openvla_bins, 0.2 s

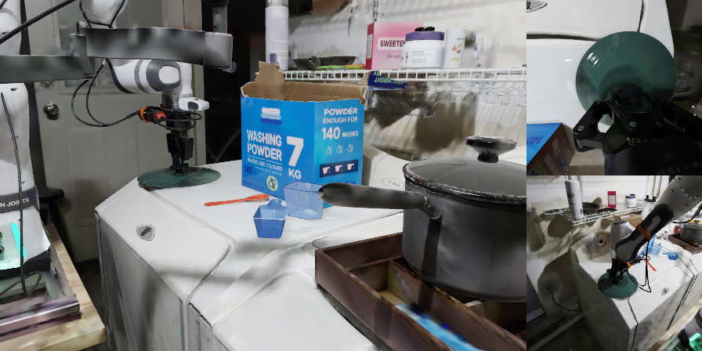R -247 -25 1257, 0 97 23, -56 -19 80, 55. Camera 307, 0 -97 -24

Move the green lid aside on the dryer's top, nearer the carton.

131 111 126 128 128 128 45
